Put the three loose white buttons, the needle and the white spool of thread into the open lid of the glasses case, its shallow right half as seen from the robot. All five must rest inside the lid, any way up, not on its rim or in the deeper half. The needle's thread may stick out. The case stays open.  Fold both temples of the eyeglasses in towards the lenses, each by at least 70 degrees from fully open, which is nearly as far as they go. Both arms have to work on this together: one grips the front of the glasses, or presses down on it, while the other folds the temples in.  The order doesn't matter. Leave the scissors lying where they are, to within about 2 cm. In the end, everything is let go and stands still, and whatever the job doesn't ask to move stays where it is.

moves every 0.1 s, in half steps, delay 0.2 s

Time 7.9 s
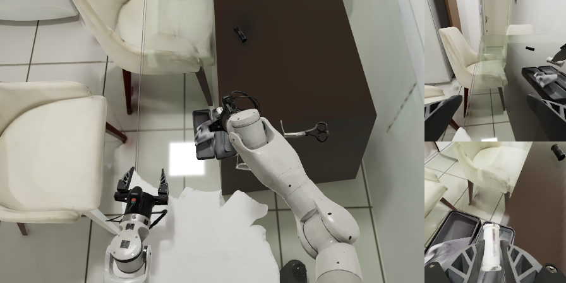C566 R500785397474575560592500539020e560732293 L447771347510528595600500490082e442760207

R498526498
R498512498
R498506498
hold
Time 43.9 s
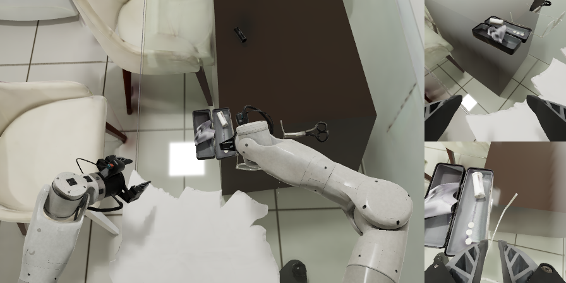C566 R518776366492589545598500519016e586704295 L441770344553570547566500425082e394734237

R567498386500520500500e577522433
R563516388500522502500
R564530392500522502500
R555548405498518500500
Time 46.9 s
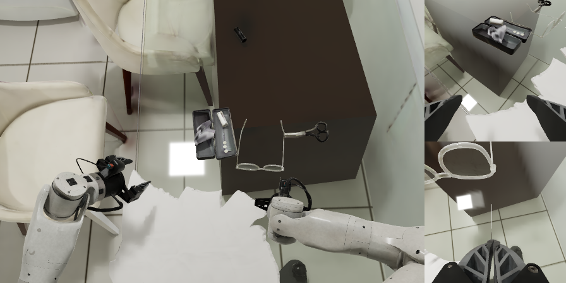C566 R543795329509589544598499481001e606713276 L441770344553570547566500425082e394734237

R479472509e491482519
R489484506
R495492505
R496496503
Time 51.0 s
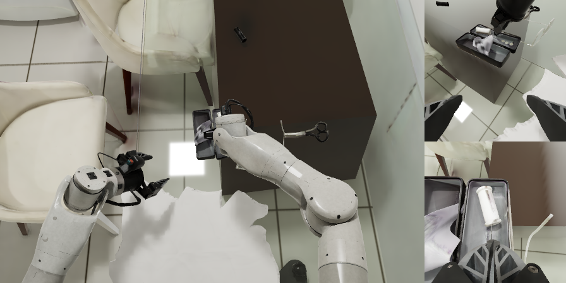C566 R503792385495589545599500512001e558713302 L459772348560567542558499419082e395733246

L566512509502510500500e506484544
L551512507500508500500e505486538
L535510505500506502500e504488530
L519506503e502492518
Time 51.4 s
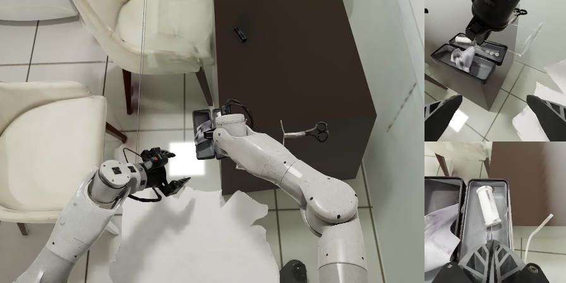C566 R503792385495589545599500512001e558713302 L473775350564567538552499414082e396731254

L508502503e501496508
hold
hold
hold
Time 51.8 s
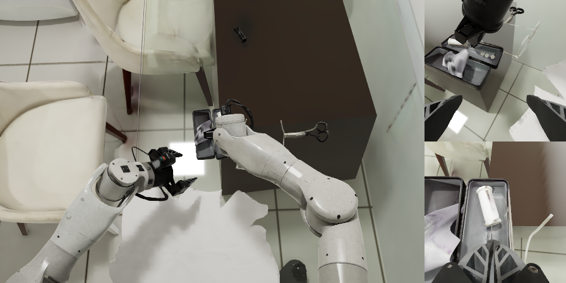C566 R503792385495589545599500512001e558713302 L475776350563568537551500414082e396729257

hold
R500500500500500500514
R500500500500500500512
R500500500500500500508
hold
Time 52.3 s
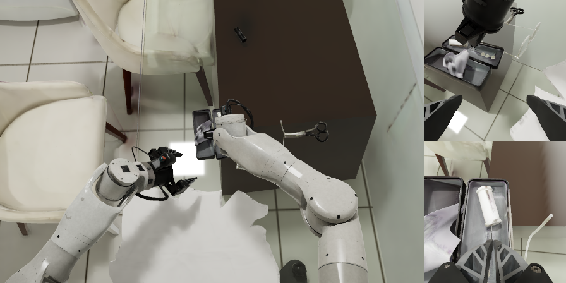C566 R503792385495589545599500512011e558713302 L475776351564568537551500414082e396729257

hold
hold
R502486498 L510500503500508498460
R504470497500498500500 L523500503502514498460
R526458482505480503489 L548504510501526496460
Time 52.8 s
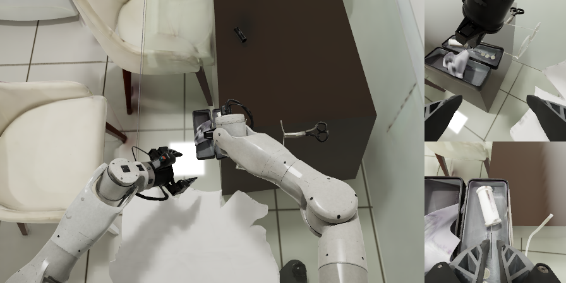C566 R503792384495589545599499512011e562712302 L477776351565567536548499413068e398730260

R548456467509464505489 L572508512501538492479
R581464442511446507500 L592508522503548490491
R588470423513432508500 L602512524503554490500
R607476414513428508500 L592516524503546492500
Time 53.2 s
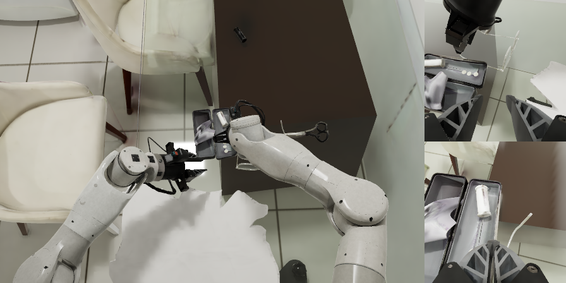C566 R512783378479586547593502537000e580708296 L492776352577562517522499402029e407731271

R599476415513430508500e622470402 L571520520501536494500
R567484446509458505500e572484434 L532516512500518498500
R567484446505460507500 L511516509
R541484458503464508500 L498514502
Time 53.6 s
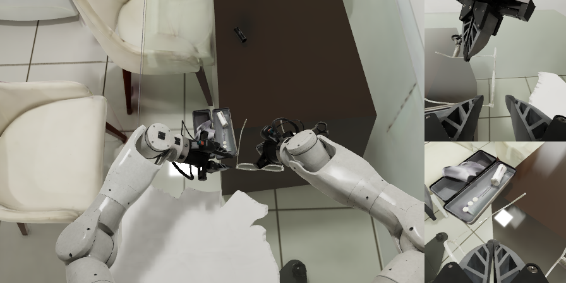C566 R531779364456580540568501573000e605701281 L509778355582557496494501400029e423730285

R579486455505460505500 L512514498
R585474430508434513500 L506512499
R621476427506434515500 L501508496
R604478433504440514500 L498506498
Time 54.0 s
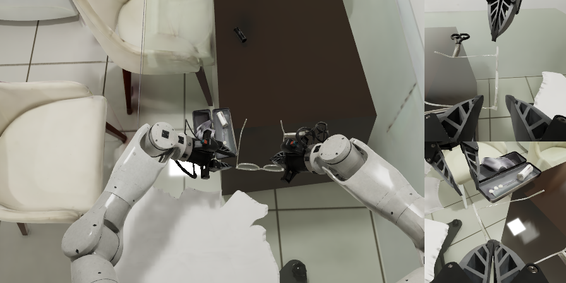C566 R543775350436574520532502595000e612698273 L510781356582557496495501400029e426730286

R595482442504446512500 L498506498
R565486463503464508500e500514498 L498504498
R542494482503480504500e500514500 L498504498
R515494494503490504500
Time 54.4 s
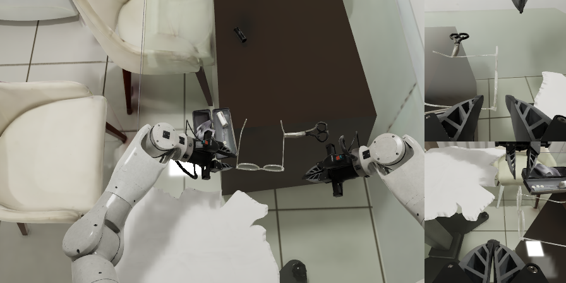C566 R560771338427568495495501600000e615697268 L510781356582557496495501400029e426731286

R505498503
R496496503
R498496502
R498496502
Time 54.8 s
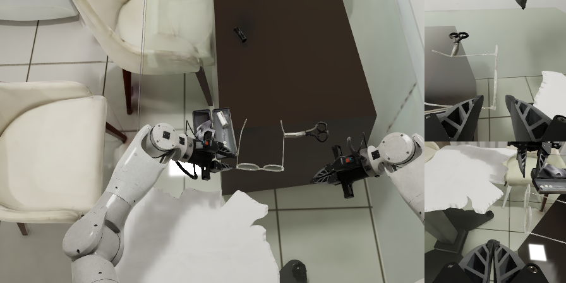C566 R564771336427567491488500599000e615699268 L510781356582557496495500400029e427731286

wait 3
L512508500
L524514499
L542524496
L550534497
L544530496
L530522498
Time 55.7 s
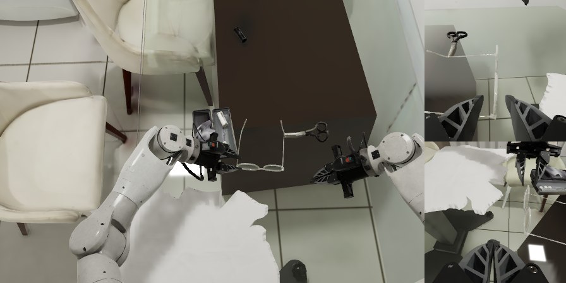C566 R564771336426567491488500599000e615699268 L517786355582557496495501400029e431732287

L514512502500500500471
L506504499500500500471
L500500500500500500486
hold
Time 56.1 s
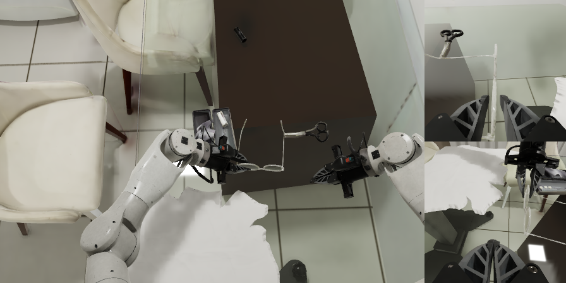C566 R564771336426567491488500599000e615699268 L521789355582557496495500400005e435733288

hold
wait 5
L500496488
L501492476
L502476473500504500496
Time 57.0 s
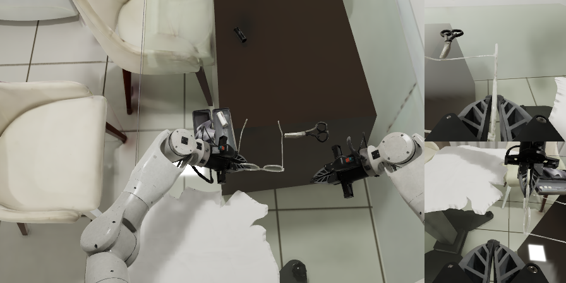C566 R564771336426567491488500599000e615699268 L521789354582558496495500400005e434733288

L505460479500510498496
L508466469502528498496
L508482454502544500496
L508492444500552500496
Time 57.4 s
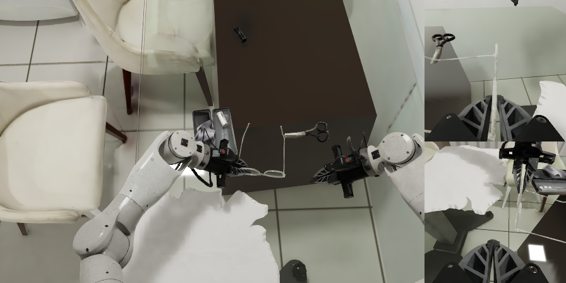C566 R564771336426567491488500599000e615699268 L522783348581557487484500401005e433732288

L504492443500556500496
L503496461500540502496
L501496482500522502496
L499498492500510500496e507484509
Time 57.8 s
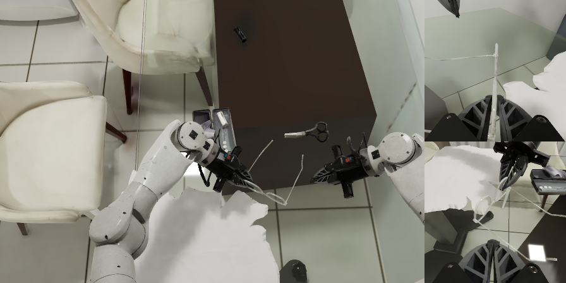C566 R564771336426567491488500599000e615699268 L524782336570557458449500414005e442728293

Le497488506
L497500505
L499498504
hold
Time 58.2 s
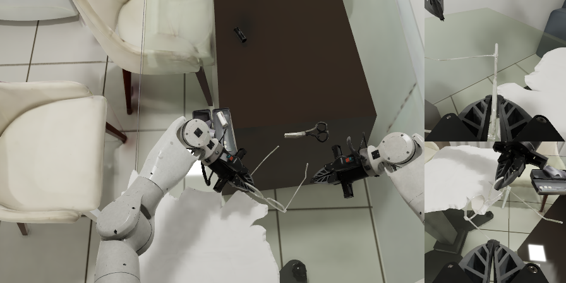C566 R564771336426567491488500599000e615699268 L523782334568557454445499417005e445725295

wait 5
R490510499
R480518501498500500500
R450526517
R428532536
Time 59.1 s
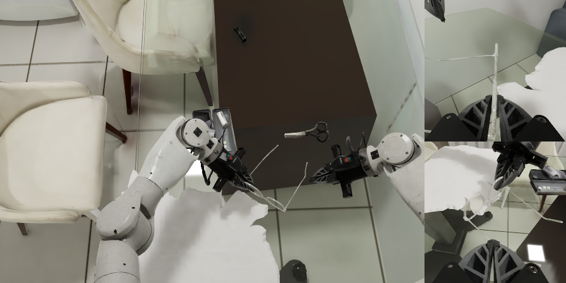C566 R562772336426567491488500599000e613700271 L523782335568557455445500417005e445725295

R409530555
R403526570
R398524579
R400524581
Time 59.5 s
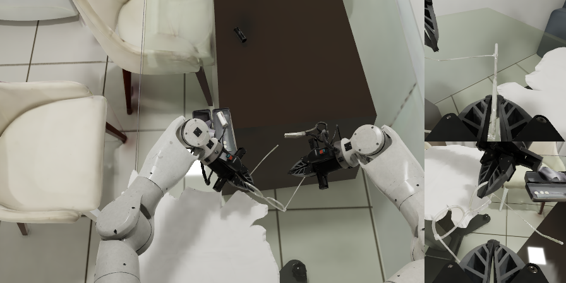C566 R544777348426567490488501599000e603703282 L523782335568557455445500417005e445725295

R413522571
R426520561
R461536538
R486554516
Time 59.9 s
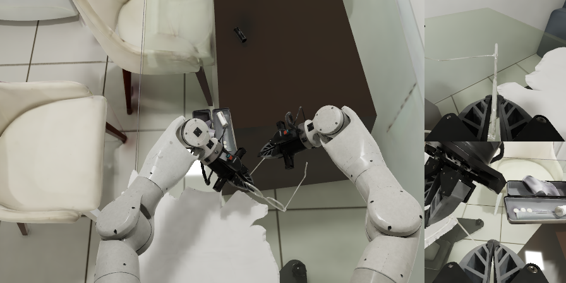C566 R526781361426567490488501599000e587709294 L523782335568557455445500417005e445725295

R525548492
R541530478
R560514465
R560506449
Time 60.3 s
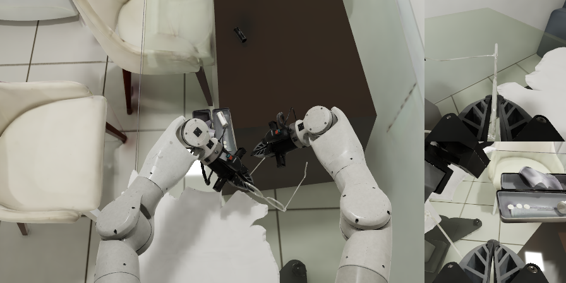C566 R527789363426567491489501599000e580713296 L523782335568557455445500417005e445725295

R552502436
R541500430e581492444
R528500423e573494441
R516496425
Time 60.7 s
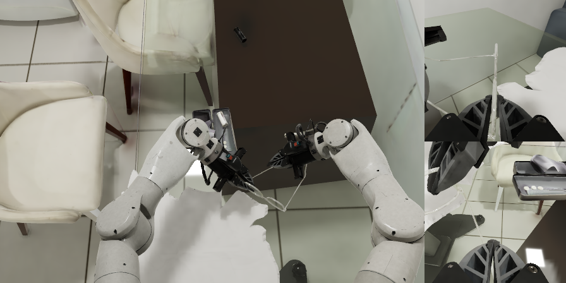C566 R537790353426567491489501599000e594711289 L523782335568557455445500417005e445725295

R504498439
R500502454
R494502458
R496504456
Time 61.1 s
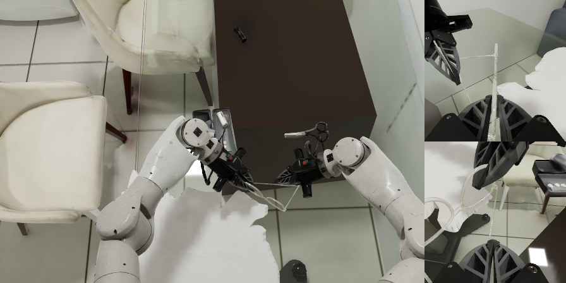C566 R540789340426567491488500599000e606709278 L523782335568557455445500417005e445725295

R492504457
R491504461
R489502467
R492502471
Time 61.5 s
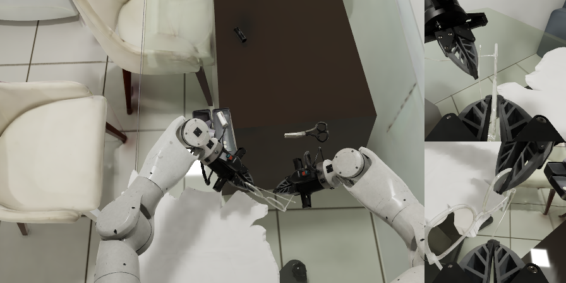C566 R539789332426567491489500599000e610708274 L523782335568557455445500417005e445725295

R496504482
R501504492
R505498507
R509494519
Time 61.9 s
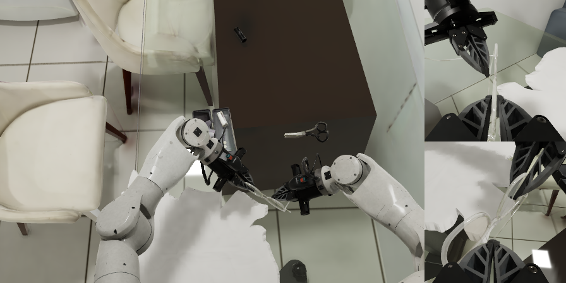C566 R538789329426567491488501599000e611707272 L523782335568557455445500417005e445725295

R511480535
R512466545
R513466537e491504511
R511472523e496504503
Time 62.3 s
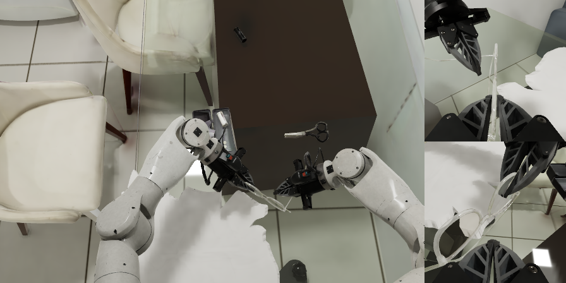C566 R540786335426567490488501599000e610707273 L523782335568557455445500417005e445725295

R533484502
R557490488
R580494479
R587494474
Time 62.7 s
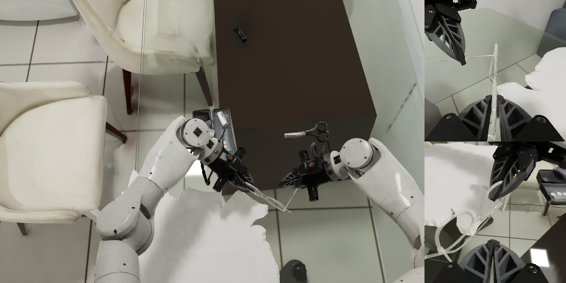C566 R547782336426567490488501599000e611706272 L523782335568557455445500417005e445725295

R568514480
R541534488
R504542501
R482542515
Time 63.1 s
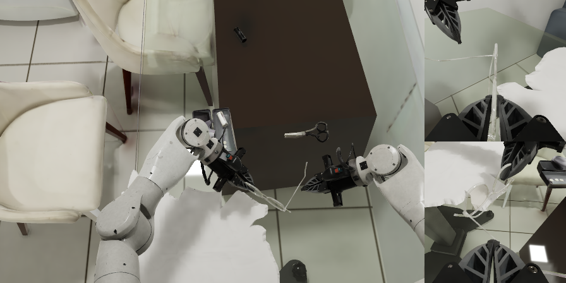C566 R560783332426567491488500599000e614706268 L523782335568557455445500417005e445725295

R455526526
R442510532
R428502522
R425500512
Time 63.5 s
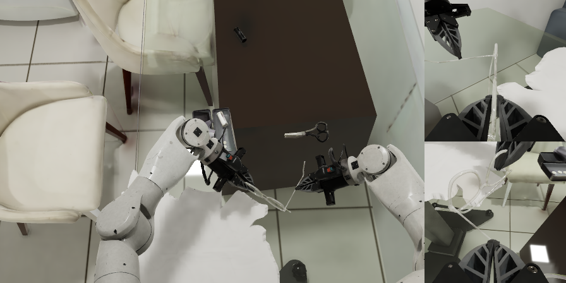C566 R553789337426567490488501599000e610709273 L523782335568557455445500417005e445725295

R439500498e489516508
R456500492e496516501
R464500487
R464500485
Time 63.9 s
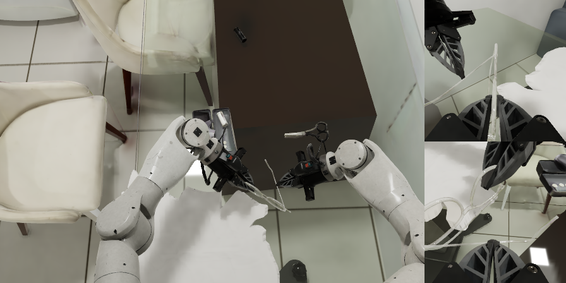C566 R541788339426567491488501599000e607711276 L523782335568557455445500417005e445725295

R471502484
R477502483
R490502489
R497502494
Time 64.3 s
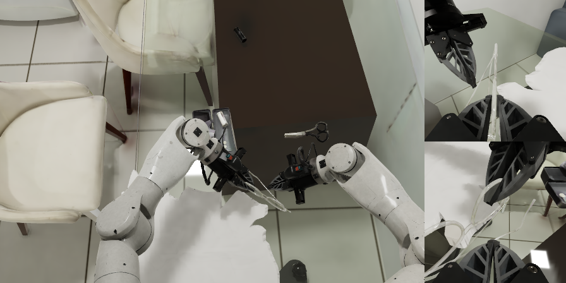C566 R534788336426567491488501599000e608711276 L523782335568557455445500417005e445725295

R510496503
R519490507
R543464516
R559442518
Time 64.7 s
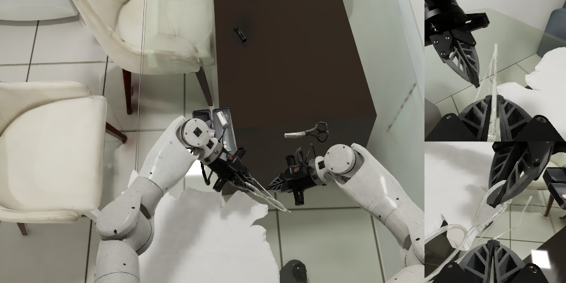C566 R535788336426567490488501599000e608711275 L523782335568557455445500416005e445725295

R570434521
R569436515
R552454511
R533470507
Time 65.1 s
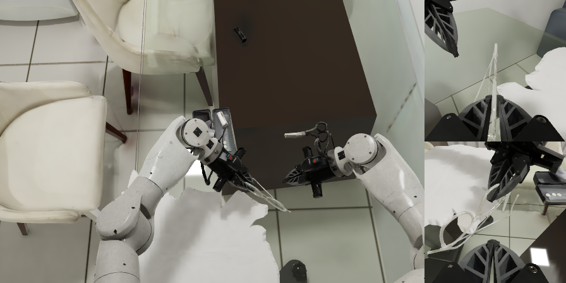C566 R549775339426567490488502599000e611706273 L523782335568557455445500416005e445725295

R512486502
R505496503
hold
hold
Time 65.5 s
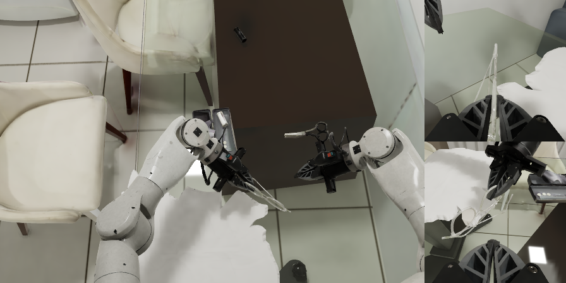C566 R553772340426567491488501599000e612705272 L523782335568557455445500416005e444725295

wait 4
R500500500498500500540 L499500504500494500496
R500500500498500500540 L499498510500490500496
R500500500500500500529 L495504525500478500496
R500500498500500500510 L496506541500466500496
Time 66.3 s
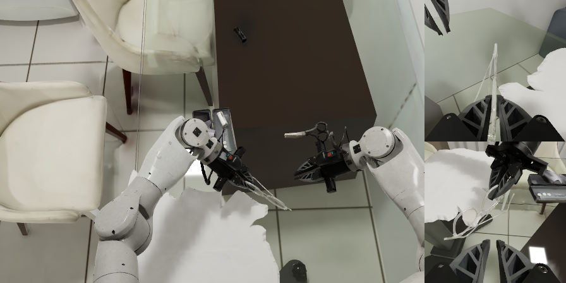C566 R553772340426567490488501599030e612705272 L523781336570557458448500414005e442725294

L489510554498454500496e447506485
L492510562500448500496e447508481
L490512548500458502496
L498508533498468500496
